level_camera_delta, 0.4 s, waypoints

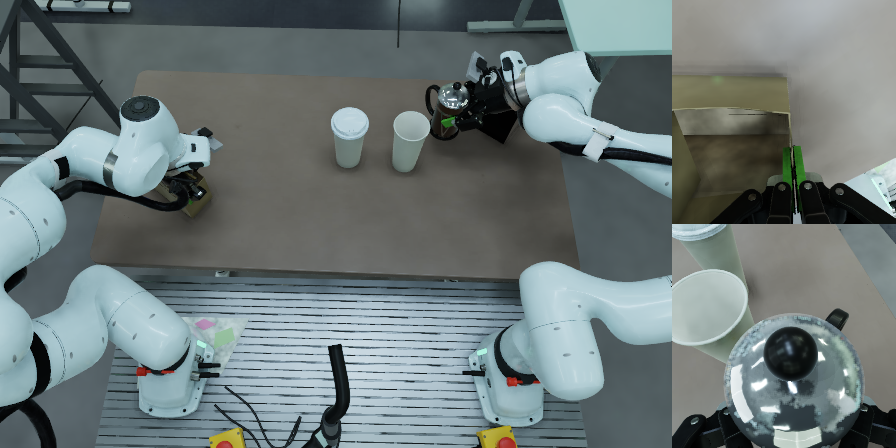R 283 1021 799, -71 67 20, 28 0 96, 73. L -348 1079 584, 0 100 0, 83 0 -56, 4. Camera 1164, 0 90 43, 100 0 0

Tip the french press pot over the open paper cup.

R502500499500500500483 L521500499500486500514
